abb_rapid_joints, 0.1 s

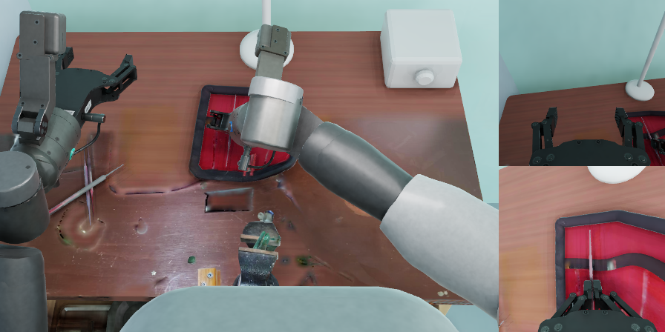R joints 59 3 -67 -63 113 22 -60, 586 70 31, 52 23 -82, -7 -95 -30, 3. L joints -10 10 -3 -116 -7 52 -9, 570 233 206, 95 -12 -29, -14 -99 -3, 72. Camera -1 4 857, 53 4 -84, 3 -100 -3
T_ROB_R: MoveAbsJ [59.1,3.3,-67.0,-63.1,112.9,22.2,-60.3], vmax, fine, tool0;
T_ROB_R: g_MoveTo 2.7;
T_ROB_L: MoveAbsJ [-10.2,9.5,-3.0,-116.2,-6.8,52.2,-9.1], vmax, fine, tool0;
T_ROB_L: g_MoveTo 72.4;

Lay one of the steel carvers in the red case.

T_ROB_R: MoveAbsJ [59.1,3.4,-66.8,-63.1,112.8,22.1,-60.3], vmax, fine, tool0;
T_ROB_R: g_MoveTo 0.0;
